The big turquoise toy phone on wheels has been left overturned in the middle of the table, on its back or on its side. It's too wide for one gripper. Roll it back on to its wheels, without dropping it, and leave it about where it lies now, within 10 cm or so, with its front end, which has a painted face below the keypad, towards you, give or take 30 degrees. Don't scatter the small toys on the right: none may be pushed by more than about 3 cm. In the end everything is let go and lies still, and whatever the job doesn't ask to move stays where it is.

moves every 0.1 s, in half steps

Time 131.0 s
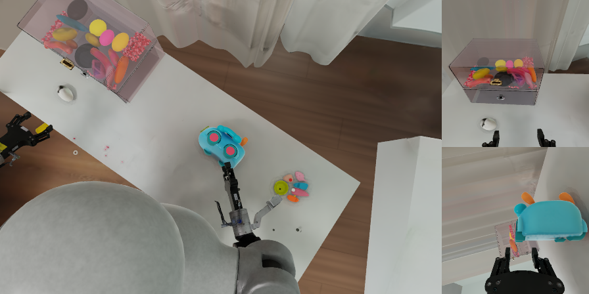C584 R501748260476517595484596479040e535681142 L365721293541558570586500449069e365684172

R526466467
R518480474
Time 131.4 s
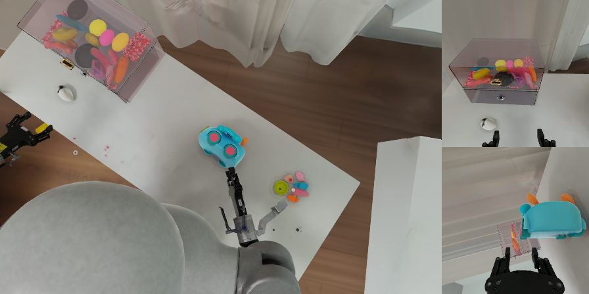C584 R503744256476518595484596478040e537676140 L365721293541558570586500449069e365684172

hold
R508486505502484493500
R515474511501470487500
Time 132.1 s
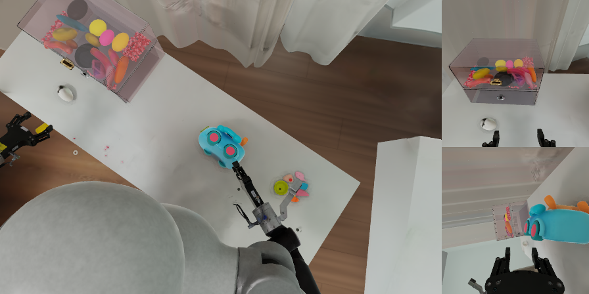C584 R507737260449523583506597477040e557670148 L365721293541558570586500449069e365684172

R513474523503464484500
R513476523503464484500
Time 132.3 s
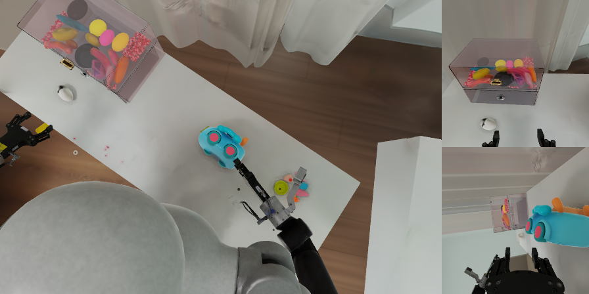C584 R508735262439525575514597478040e564669152 L365721293541558570586500449069e365684172

R513480527503466484500
R510482526503470484500
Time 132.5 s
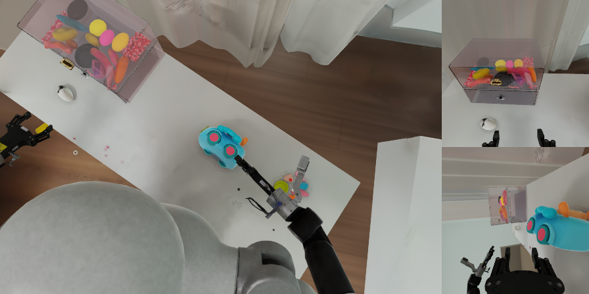C584 R509733265432528568521596481040e569667157 L365721293541558570586500449069e365684172

R510488522502478489500
R509490522502476489500
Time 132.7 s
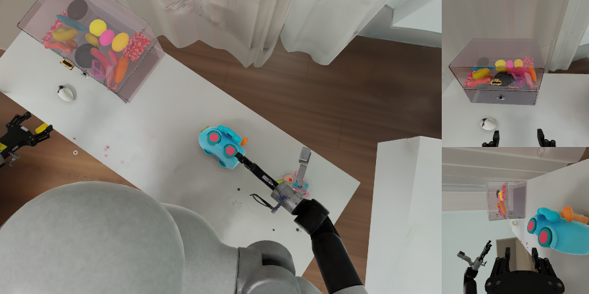C584 R510732266428531562526595483040e573667162 L365721293541558570586500449069e365684172

R507492525501472487500
R507490525502478489500
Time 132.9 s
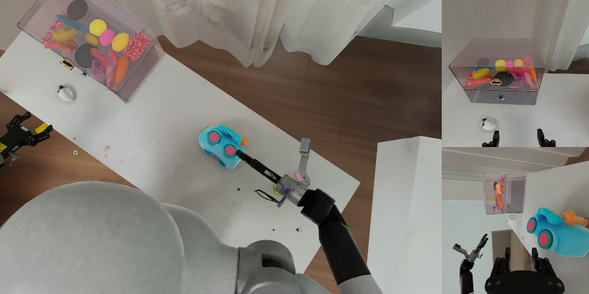C584 R510731268424534555531594486040e577666167 L365721293541558570586500449069e365684172

R505494526502478489500
R504496528502472489500
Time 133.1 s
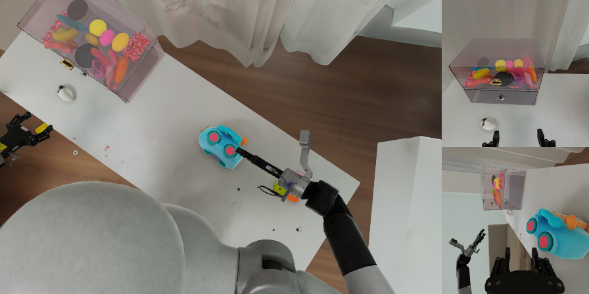C584 R511731270420537548536593489040e580665173 L365721293541558570586500449069e365684172

R504496526503478490500
R504496526502478489500
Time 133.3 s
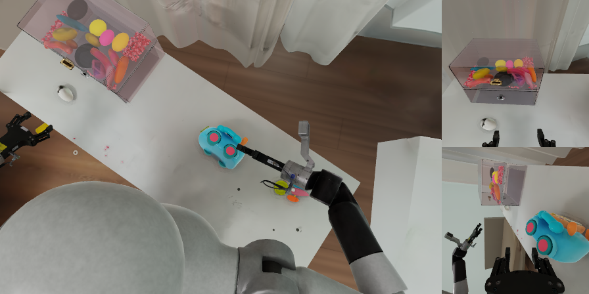C584 R511731273418539542540591492040e584664180 L365721293541558570586500449069e365684172

R501498525501472487500
R504496526504478488500
